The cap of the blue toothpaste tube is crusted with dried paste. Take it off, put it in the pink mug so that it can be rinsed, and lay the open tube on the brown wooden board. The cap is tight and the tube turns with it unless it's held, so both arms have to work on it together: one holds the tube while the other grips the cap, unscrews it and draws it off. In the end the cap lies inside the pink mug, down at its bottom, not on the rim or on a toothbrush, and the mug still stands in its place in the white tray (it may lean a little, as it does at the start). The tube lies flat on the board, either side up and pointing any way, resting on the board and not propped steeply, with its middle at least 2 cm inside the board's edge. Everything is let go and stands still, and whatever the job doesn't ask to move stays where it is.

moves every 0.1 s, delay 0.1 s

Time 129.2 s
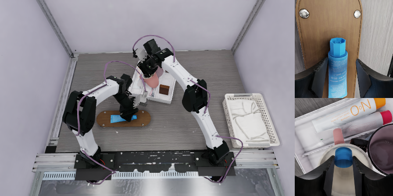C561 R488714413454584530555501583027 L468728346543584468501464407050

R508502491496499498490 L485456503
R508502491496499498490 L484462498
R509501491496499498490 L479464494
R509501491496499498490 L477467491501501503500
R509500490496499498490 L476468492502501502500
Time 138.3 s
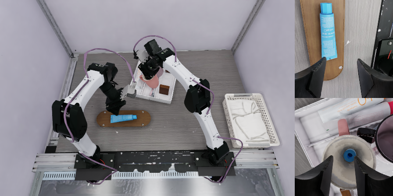C561 R490712408455586526554503584032 L455705346542586470501467406052

R487454497507500509500
R486453495507500509500
R487457497507500508500
R486459498507499508500
R487461501508499508500
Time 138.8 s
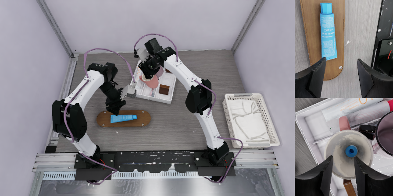C561 R490708406454585526555504583032 L455705346542586470501467406052

R489464503508499508500
R490467503507499508500
R490467503507499508500
R490467503507499508500
R490467503507499508500
R490467503507499508500
R490469503507499507500
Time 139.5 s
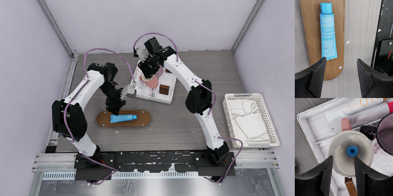C561 R490705406454584527555504583032 L455705346542586470501467406052

R490475503506499506500
R491486504504499505500
R492497502502499503500
R494502502
R494503502
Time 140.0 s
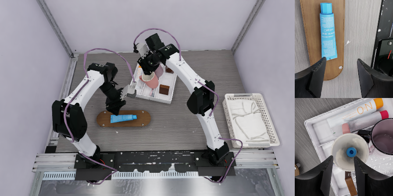C561 R489697406449580532555502583032 L455705346542586470501467406052

R495503501
R495503501
R495503501
R495503501
R495503501
R495503501
R495503501
R495504501
R496504501
R496504500
R496505500
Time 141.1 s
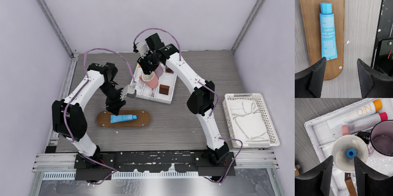C561 R488697407449580532555502583032 L455705346542586470501467406052

R497505499
R497505499
R494509496501499496500
R491513493502498493500
R488518489504497489495
R489523488505497485495
R493528491505498483495
R498533494504499482500
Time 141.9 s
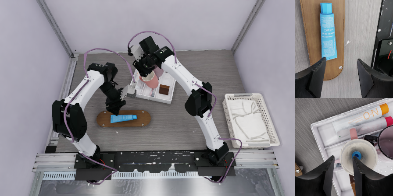C561 R482697402451581534552496585028 L455705346542586470501467406052

R505537499502500483500
R508541504500501485500
R510545506498501486500
R510549507496501487500
R509550506495501488500
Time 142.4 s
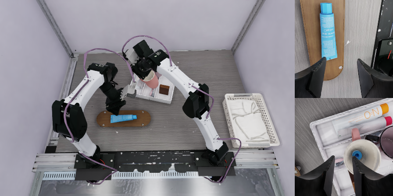C561 R481699400458583537551488585027 L455705346542586470501467406052

R509548505495501489500
R509542504496501490500
R509540504497501490500
R509542504496500490500
R509544504496500490500
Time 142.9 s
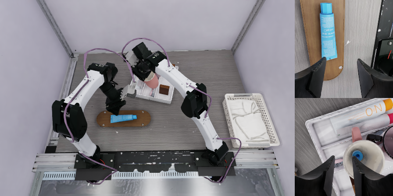C561 R481704401461585536551487585027 L455705346542586470501467406052

R508542504496500490500
R508541504496500491500
R508538504497500491500
R508536504497500492500
R508535504497500492500
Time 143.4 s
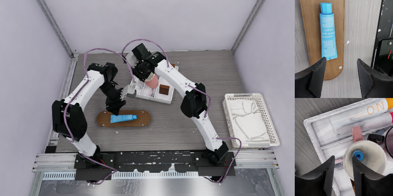C561 R481706401462586535551488585027 L455705346542586470501467406052

R507534504497500492500
R507533504497500492500
R507533504497500492500
R507533504497500492500
R507532504497500492500
R507531504498500493500
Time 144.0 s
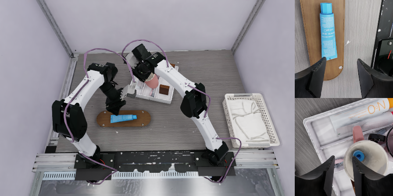C561 R481707401463586535551488585027 L455705346542586470501467406052

R507528504498500493500
R506521503499500495500
R506518503499500495500
R505518503499500495500
R505518503499500495500
R505518503499500495500
R505518503499500496500
R505518503499500496500
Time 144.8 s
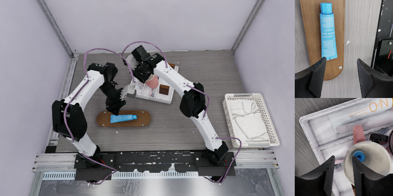C561 R482711401465587534551487585027 L455705346542586470501467406052

R504518502498500496500
R504517502498500496500
R504517502498500496500
R504515502499500497500
R504511502499500497500
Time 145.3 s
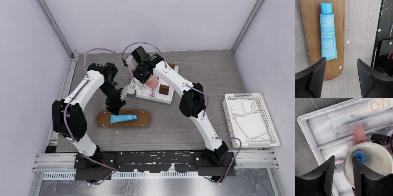C561 R482712401466588533551487585027 L455705346542586470501467406052

R504510502
R504510502
R504511502
R504512502
R504513502
R504514502
R504515501499500497495
R503516501499500497495
R504515501
R503512502
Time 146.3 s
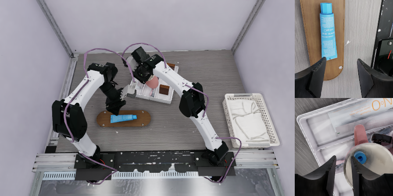C561 R482713401467588533550487585023 L455705346542586470501467406052

R503512502
R503511502
R503511502
R503511502
R503511502
R503511501
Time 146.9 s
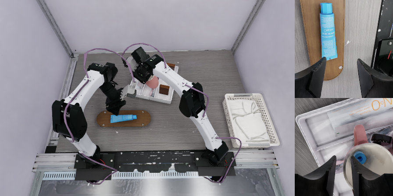C561 R482714402467588533550486585023 L455705346542586470501467406052

R502510500
R502507500
R501505501
R501505501
R501505501
R501505500
R501505500
R501504500
R501505500
R501504500
R501504500
R501504500
R501504500
R501504500
R501504500
R501504500
R501504500
R501504500500501500491
R501504500500501500491
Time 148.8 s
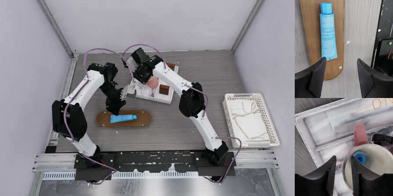C561 R483716402468589533550486585022 L455705346542586470501467406052

R501503500500500500493
R499498500
R499495501
R499495501
R499495501500500502486
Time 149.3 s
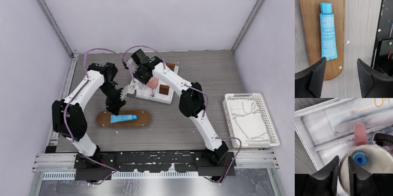C561 R483718402470590533550486585014 L455705346542586470501467406052

R499496501500500501486
R498496500500500502488
R493498496498498503491
R493499496498498503491
R493498496498498503491
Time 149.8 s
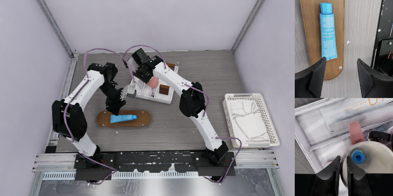C561 R485717403472589535551483584009 L455705346542586470501467406052

R493498496498498503491
R493498496498498503491
R493498496498498503491
R493498496498498503491
R493498496498498503491
R493498496499499503491
R494498496499499503491
R494498496499499503491
R494499496499498503491
R494498496499498503491
R494498496499498503491
R494499496499499503491
R494499496499499503491
R494498496499499503491
R494498496499499503491
R494499497499498503491
R494498497499498503491
R494498496499498503491
R494498496499499503491
R494499496499499503491
R494499496499499503491
R494498496499498503491
R494498496499498503491
R494498496499499503491
R494498496499499503491
R495496497499498504491
R496494497499498504491
R497492498499498505491
R497490498499498506491
R498488498499497507491
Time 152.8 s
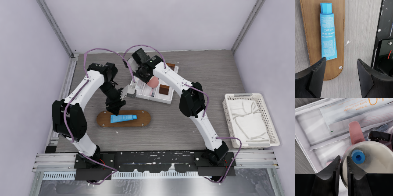C561 R485717403471589535551484584009 L455705346542586470501467406052

R499487499500497508491
R499486498500497509491
R499485498500498509491
R500485498500498509491
R500485499501499509491
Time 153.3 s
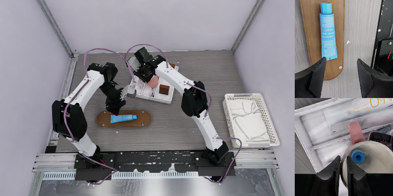C561 R485716403465588532550488586009 L455705346542586470501467406052

R501485498501499510491
R501484499501499510491
R501484499501499510491
R501483499501499510491
R501483498501499510491
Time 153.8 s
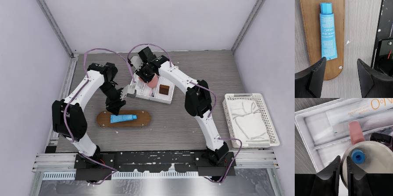C561 R485715403458585530549493587009 L455705346542586470501467406052

R500482498501499510491
R500482498501499510491
R500481498501499510491
R500481498501499510491
R500480498501499510491
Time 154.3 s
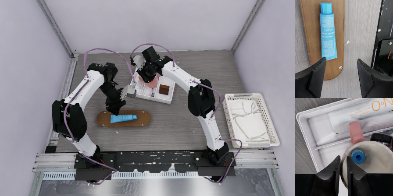C561 R486715403451582529548498588009 L455705346542586470501467406052

R500481497502500509491
R499482497502500507491
R500482498502500506491
R499482498502501505491
R499482498502501505491
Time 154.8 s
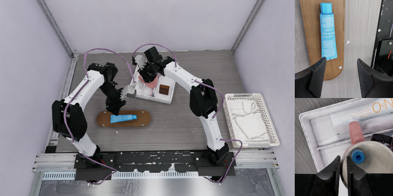C561 R486714403447580528547500588009 L455705346542586470501467406052

R499482498502501504491
R499482498502501504491
R499482498502501504491
R499482498502501504491
R499482498502501504491
R499483498502501504491
R500483499502501504491
R500484502503501503491
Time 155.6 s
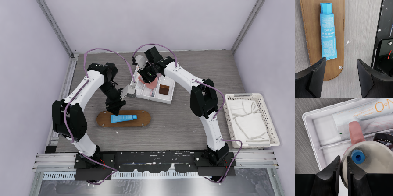C561 R486714401446580526547503588009 L455705346542586470501467406052

R501484505505501502491
R501484507505501502491
R501485507505501501491
R501485507505501501491
R501484507505501501491
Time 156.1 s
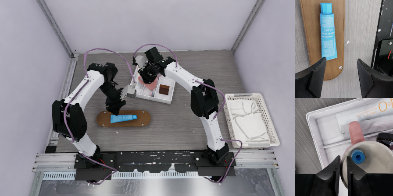C561 R486714400445580525547504588009 L455705346542586470501467406052

R501485507505501501491
R501484507505501501491
R501485507505501501491
R501485507505501501491
R501484507505501501491
R501484507505501501491
R501484507505501501491
R502485508505501501491
R502485508505501501491
R502485509505501501491
R503485510505501501491
R503486510505501501491
R503486511505501501491
R503486511505501501491
R503486511505501501491
R503486511505501501491
R502486510505501501491
R502486509505501501491
R501487509505501501491
R501488508505500501491
R500488507505500501491
R500488507505500501491
R500488507505500501491
R500488507505500501491
R500488507505500501491
R500488507505500501491
R500489507504500501491
R500491506504501501491
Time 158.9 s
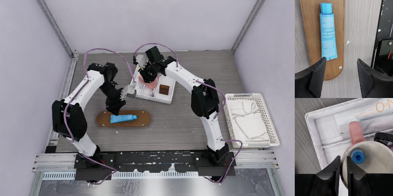C561 R486712401445579526547504588009 L455705346542586470501467406052

R499494506503501501491
R500498503
R500501503
R500502502
R500502502
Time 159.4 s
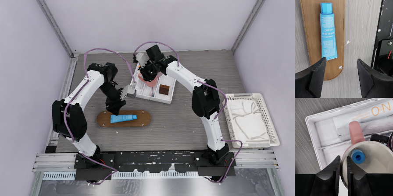C561 R486710402443577528547502588009 L455705346542586470501467406052

R500502502
R500502502
R500502502
R500502502
R501502502
R501502501
R501503501
R501503501
R501504500
R501505500
R501506499
R501508498
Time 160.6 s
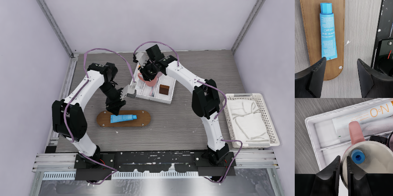C561 R486710403443577529547501588009 L455705346542586470501467406052

R502510497
R503511496
R504513495
R504514495498501498491
R504514495498501498491
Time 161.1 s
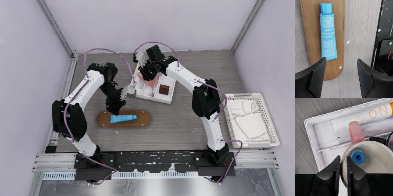C561 R486710403442576530547501588009 L455705346542586470501467406052

R504514495498501498491
R504513495498501498491
R503511496
R503510496
R503509496
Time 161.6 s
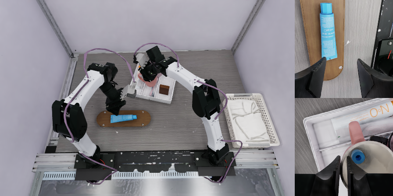C561 R486711403443576530547500588009 L455705346542586470501467406052

R504509496498501498491
R504510496498501498491
R504510496498501498491
R504510496498501498491
R504510496498501498491
R504510496498501498491
R504509496498501498491
R502506497
R501503498
hold
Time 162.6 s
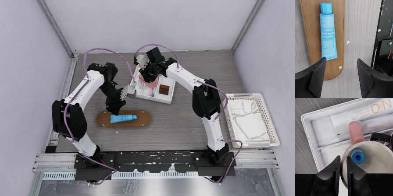C561 R487713402444577530548501588009 L455705346542586470501467406052

hold
R500502499
R500502499
R499503499
R500503499
R500503499
R500503499
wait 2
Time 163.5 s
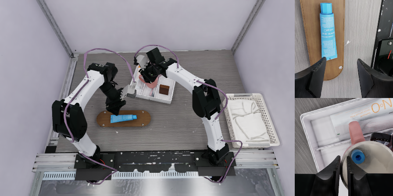C561 R487714402444577530548500588009 L455705346542586470501467406052

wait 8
R500501499499500500507
hold
hold
hold
hold
R500501499499500500514
hold
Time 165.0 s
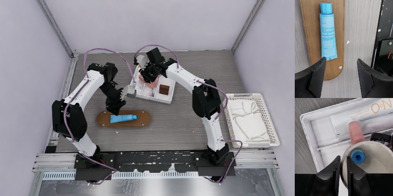C561 R487714402444577530548500588010 L455705346542586470501467406052

hold
R501505497498500499489
R501508497497500498488
R501508497497500498491
R501508497498500498500
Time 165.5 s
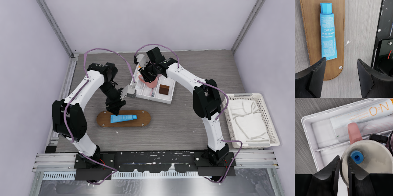C561 R487712403443576531548500588012 L455705346542586470501467406052

R501508497
R501508497
R501508498498500498513
R501508498498500498513
R501508497498500498510
R502508498
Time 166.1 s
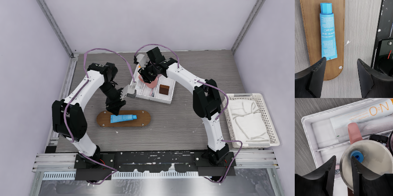C561 R487712403443576531548500588024 L455705346542586470501467406052

R501508498
R501508498
R501501498
R500495498
R499488498
R499483499
R499485498497500498500
R500489495496500497500
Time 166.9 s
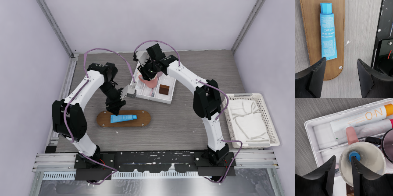C561 R486705404442574533548498588024 L455705346542586470501467406052

R506491493495500496500
R511492492494499495500
R524495490493499495500
R537495491494499496500
R539499490494499496500
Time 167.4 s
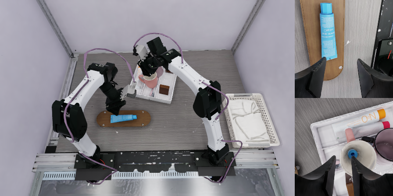C561 R487696403442574533548499588024 L455705346542586470501467406052

R546495489496499497500
R544493487497497497500
R539497486496496497500
R535499486496495498500
R531503487495495498500
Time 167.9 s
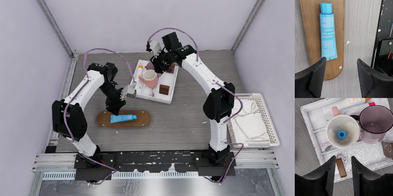C561 R504689403444575536552498586024 L455705346542586470501467406052

R528508485494495497500
R523507487494495497500
R518509488494495498500
R515509488494495498500
R512510488495495498500
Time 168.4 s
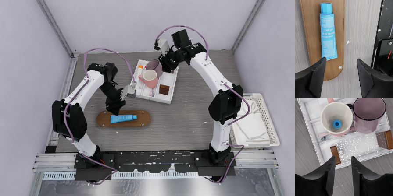C561 R513686401444575535551498586024 L455705346542586470501467406052

R511509488495496498500
R511509488495496498500
R511509489494496499500
R511510490494496499500
R509511490494497499500
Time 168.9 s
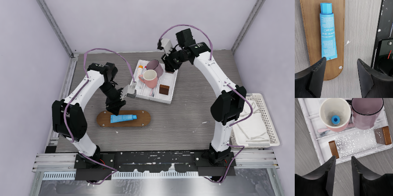C561 R517684401444575535550497587024 L455705346542586470501467406052

R506512490494497498500
R503512489495496498500
R502512490495496499500
R502512491495496499500
R501512491495497499500
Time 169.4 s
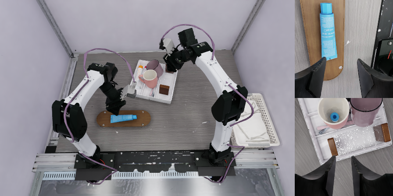C561 R519684400444575534550498587024 L455705346542586470501467406052

R501512491495497499500
R501512491495497499500
R501512492495497499500
R501512492495497499500
R501512492495497499500
R501512493495497499500
R501512493495497499500
R501512492495497499500
R501512492495497499500
R501512492495497499500
R501512492495497499500
R501512492495497499500
R500511493495497499500
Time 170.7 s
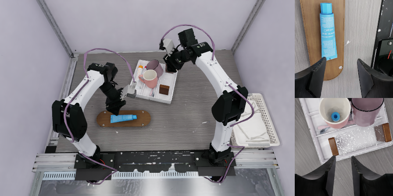C561 R518685400444576533549498587024 L455705346542586470501467406052

R500509495496498499500
R500507498
R500506500
R500505500
R500505500
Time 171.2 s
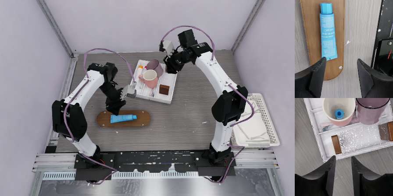C561 R519686398443577530548500588024 L455705346542586470501467406052

R500505500
R500505501
R500505501
R500505501
R500505501
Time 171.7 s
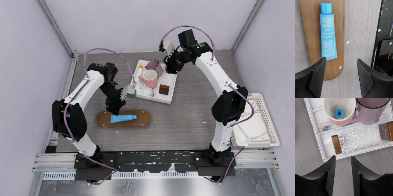C561 R519686398443577530547500588024 L455705346542586470501467406052

R500505501
R500505501
R500505501
R500505501
R500505501
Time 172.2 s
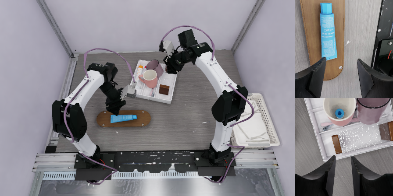C561 R519686398443577530547500588024 L455705346542586470501467406052

R500505501
R500505501
done
